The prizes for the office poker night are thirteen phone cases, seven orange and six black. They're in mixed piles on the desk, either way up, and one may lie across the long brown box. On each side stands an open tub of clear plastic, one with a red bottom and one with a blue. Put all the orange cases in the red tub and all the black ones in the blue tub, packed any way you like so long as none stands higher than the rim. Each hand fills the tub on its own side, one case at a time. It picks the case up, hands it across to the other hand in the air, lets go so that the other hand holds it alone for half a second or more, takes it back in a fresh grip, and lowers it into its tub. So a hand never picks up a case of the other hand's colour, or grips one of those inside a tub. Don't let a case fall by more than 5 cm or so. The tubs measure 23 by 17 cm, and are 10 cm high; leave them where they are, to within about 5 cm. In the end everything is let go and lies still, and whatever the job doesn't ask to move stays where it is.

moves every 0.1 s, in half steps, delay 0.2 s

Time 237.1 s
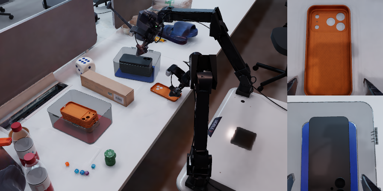C540 R492684566453587515529500596087 L535709511457584534561499579087

R504494495 L488500499501496506500
R505500494 L488500499501496506500
R504504495 L488498499501496506500
R504504495 L488498499501496506500
R504504495 L488498499501496506500
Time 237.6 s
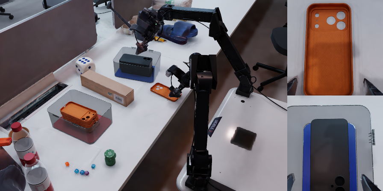C540 R492682566453587514529500596087 L535709511457584534561499579087

R504504495 L488496499501496506500
R504504495 L488496499501496506500
R504502495 L488496499501496506500
R504502495 L490496497501496506500
R504504495 L491496498501496506500
R504504495 L491498498
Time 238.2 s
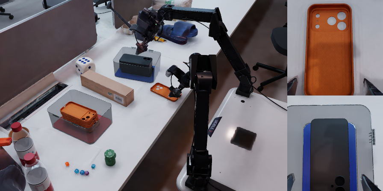C540 R492682566453587514529500596087 L535709511456583534561500580087

R504502495 L491498498
R504504495 L491498498
R504504495 L491496498
R504504495 L493496500
R504504495 L496498499
R504504495 L496498499
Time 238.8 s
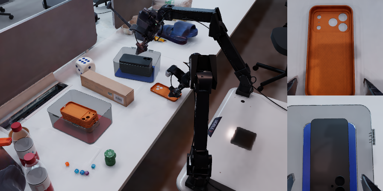C540 R492682566453587514529500596087 L534709511455583534560500580087

R504502495 L496498499
R504502495 L494498498
R502502497 L494498498
L496498499
hold
L497498498
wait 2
R506496479492500501500 L496508499502500501500
R507490460483502500500 L496520499503500502500
R508480443476502502500 L497524500505500504500
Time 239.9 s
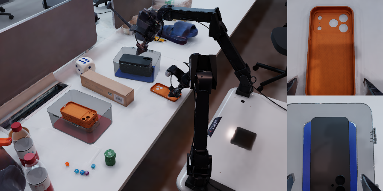C540 R493684565455588513528500596087 L534710511454582533560500580087

R509472434473502502500 L496524502505500504500
R510472433470504503500 L498514503
R512476434470504500500 L498504503
R512476434470504500500 L498498503502500501474
R513476432468504499500 L497498500502500501474
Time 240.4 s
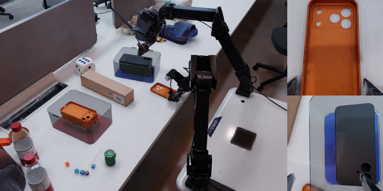C540 R495679549455589495530521593087 L534714511453581535559499580082

R511474431469504502500 L497484500502500501485
R513476430469504502500 L497468500502500501488
R510476433470504500500 L490444493504500498488
R508474436470504500500 L483422490512498494488
R508482456480504500500 L484440491509498494490
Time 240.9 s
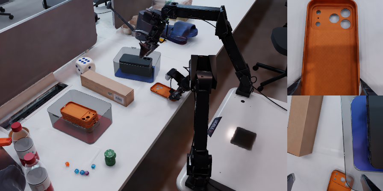C540 R497675534455586477533540585088 L533708510454581537559497581074

R510482457480502500500 L474458478516498489490
R508478449476502502500 L465466464523498482490
R505480456479502502500 L468464479524498485490
R502478457480502503500 L467458488529498484490
R504480458479504502500 L468460476531500478490
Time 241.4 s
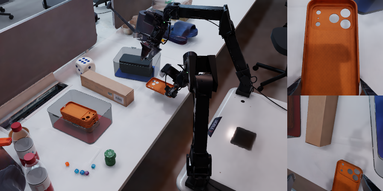C540 R499672524456583465535551578088 L525699504459579545555482582074

R504482465483502502500 L470466483525500484490
R501482468485500504460 L470460487526500485490
R504482468485502504460 L469460474530502480490
R502484474486502502472 L470464480525500486490
R500482473486500502491 L471460486528500486490
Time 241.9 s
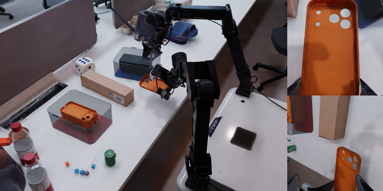C540 R501670516455578457537560571051 L517692496469574560548457577074

R502484474488500503500 L473462480528502483490
R502486477489500502500 L469462482525498486490
R502486481490500503500 L478464489524500488490
R500486487493502502500 L484470491521502488490
R500486487493500502500 L483472490518500489490
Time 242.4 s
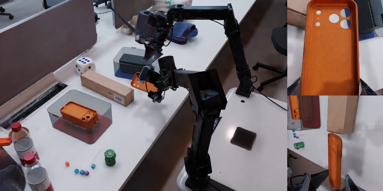C540 R501669512455576452537564567045 L510686491475567570541442570074

R500488487493500502500 L488474493517502490490
R499490492493500502500 L494482498512502494490
R500488490493500502500 L494482501511502496490
R501488488493500502500 L493482500512502497490
R501488486493500502500 L492480497514502495490
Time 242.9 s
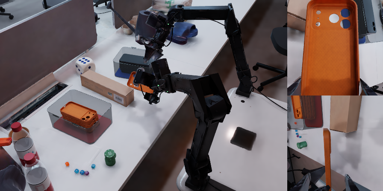C540 R501668510455574451538566565045 L506683488478562575535433566074

R500488487495500504500 L496482499511502496490
R501488486493500502500 L499484504508502499490
R502486484490500503500 L502488507506502499490
R501488486493498502500 L502488507
R500488490 L504490505
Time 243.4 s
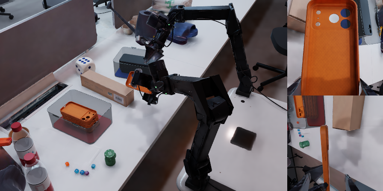C540 R502668508454573449538568562045 L505681487479560577534431564074

R499490494 L504490505
R498490496 L502490507
R498490496 L501490506
R500490497 L502490504
R500490497 L504488505504502501490
R500490497 L502490507
R500490497 L502490504
R500492497 L501490506504504501490
R500492497 L501490506504504501490
R500494497 L501490506
R500494497 L501490506
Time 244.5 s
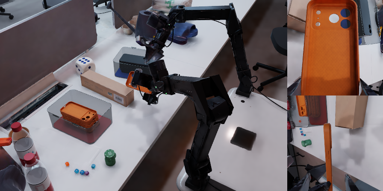C540 R502667507454572448538569562045 L505681487479560577533430564074

R500494497 L501488506
R500494497 L502490504
R498494499 L502490504
R498494499 L501490506
R500496500 L501490506
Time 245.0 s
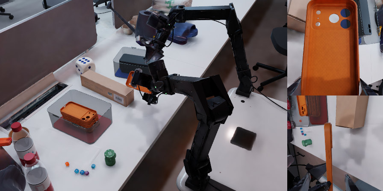C540 R502667507454572447537569562045 L505681487479560577534430563074

L502490504
L502492504
L502492504
L502492504
L502492504
L502492504
L502492504
L502494504
L500494503
L500492503
L502494504
L500494503
R490512490499500502488 L500496500
R482524481499500502488 L500498500500500500490
R478530476499498502494
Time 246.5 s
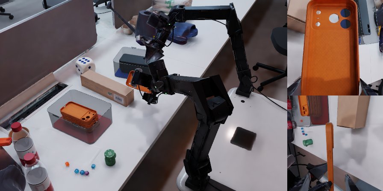C540 R501667507454571447537570561040 L505681487480560578534430563074

R478534476
R480534480
R479530482
R486522489
R489520494
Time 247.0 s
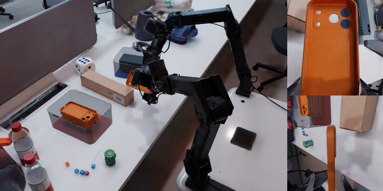C540 R497673501453570445535571561034 L505681487480560578534430563074

R491518496
R489522492
R489524492
R492518494
R492516497
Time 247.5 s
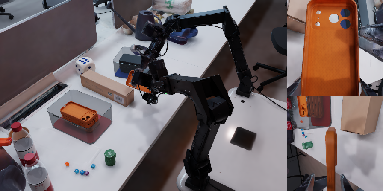C540 R495675499453570445535571561034 L505681487480560578534430563074

R491518496
R494518495
R497514498503500500466
R497510500503500500466
R496508502503500500481
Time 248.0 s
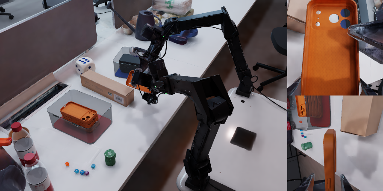C540 R494677498453570445535571561019 L505681487480560578534430563074

R497506498501500498490
R497506498501500498490
R497506498501500498490
R499502502 L503500500500500500515
R501498506 L503500500500500500515
R502498504 L503500500500500500510
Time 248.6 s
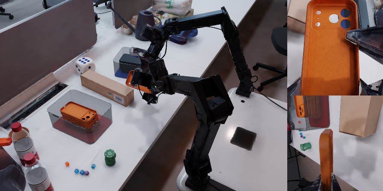C540 R494677498454570446536571561010 L505681487479560578534430563077

hold
hold
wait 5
L493502502500502497500
L488502506499506494500
L483502510498508493500
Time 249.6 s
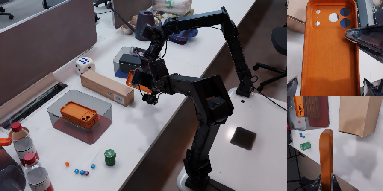C540 R495677499454571446536570561010 L506680488480559578534430562087

L483502510496510492500
L488502509498508493500
L492504507496508495500
L496502505498506496474
L499502502498502499474
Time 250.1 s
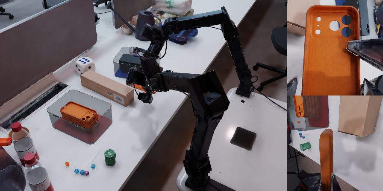C540 R495677499454571446536570561010 L502680490487562578532428562081

L499502502500502500486
L499502502500500500488
L500502500500502500488
L497502500500500500488
R500500500500500500540
R500500500500500500540
R500500500500500500530
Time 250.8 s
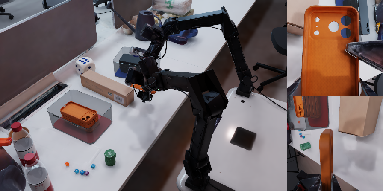C540 R495677499454571446536570561019 L502680490488562578532428562074

R500500500500500500510
R510484513500500500540 L490488497492502504490
R522466527500500500539 L480474493487502508490
R535450536499498502524 L471478486486500509490
R541442538499498502506 L464496481486500509490
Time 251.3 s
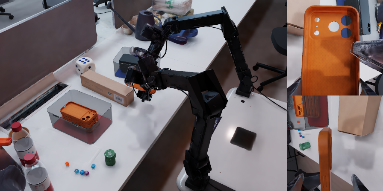C540 R496675501454571447537569562082 L500678490487564576534431564074

R542444537 L466506479485500506490
R533464522 L475502486489500504490
R535466524 L474500488491500506490
R541460528497498498500 L468502486490500507490
R545452536 L462504481488500509490
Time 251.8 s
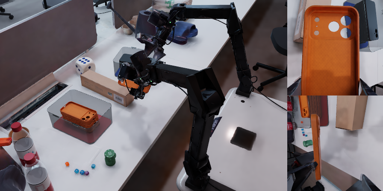C540 R504665510454571447536569562087 L493677486484569570536438570074

R535460526 L449506474484500511490
R526474515 L437508471480500510490
R522482507497498498500 L430510467479500512490
R518486503 L454508475484502508490
R510490497 L455508476483502510490
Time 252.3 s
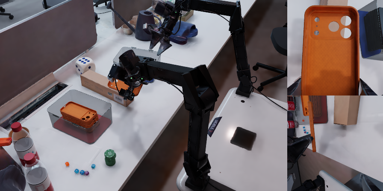C540 R510657517454571447537569562087 L479678481478576561539449577074

R504494495 L445506474482502511490
R504496495 L431508466479500512490
R504496495 L452508474484500508490
R504496495 L455508476484502508490
R504496495 L445508474480502510490
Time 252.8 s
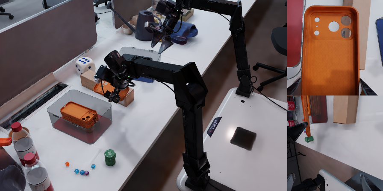C540 R511656518454572448538569562087 L466680475472581551542462583074

R502496494 L429508465479500512490
R502496494 L453506472484500508490
R502498497 L461506478485502506490
R502498497 L456504479484502508490
R502498497 L444508471483500510490
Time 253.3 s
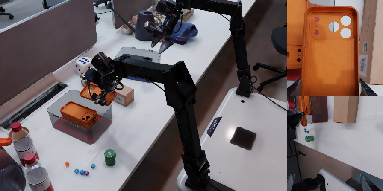C540 R511655518454571447537570561087 L452682470467585541545476586074

R502498497 L444508468480500510490
R502498497 L446508472481500508490
R502498497 L448510473481500508490
L450522473484500508490
L453530472484500508490
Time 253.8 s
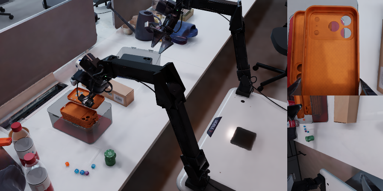C540 R511655518454571447537570561087 L439685464460587530546491588074

L466534482488500506490
L476532489492502507490
L488526496496502505490
L492524497
L495512496
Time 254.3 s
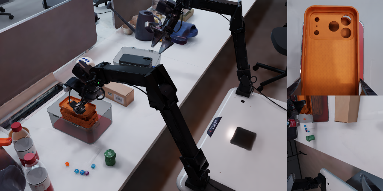C540 R511655518454571447537570561087 L433693461458587524547498588074

L497504498
L497500498499500502515
L497498498499500502515
L500498497497500500510
hold
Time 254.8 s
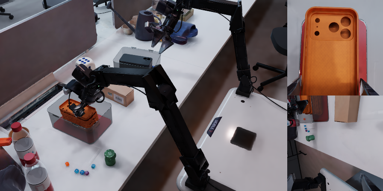C540 R512655518454571447537570561087 L433694461457587525547498588086

L502470494
L505442494
L505450494
L514450488
L521444486
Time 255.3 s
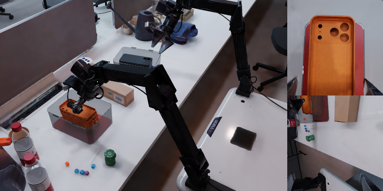C540 R512655518454571447537570561087 L432687461457587525547498588087

L521438486
L518444489
L516462489
L516470489
L516472489
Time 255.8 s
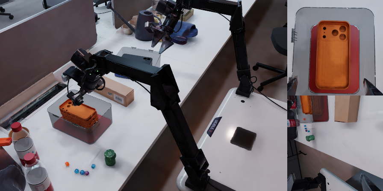C540 R512655518454571447537570561088 L435675459457587524547499588087

L514474491
L513476492
L512480491
L510480493
L510478493
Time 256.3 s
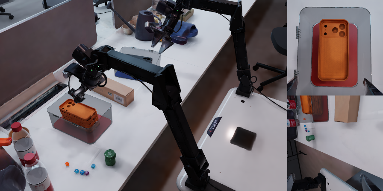C540 R512655518454571447537570561088 L437672458458587524547499588087

L508482493
L506488495
L505492496
L505492496
L504492495
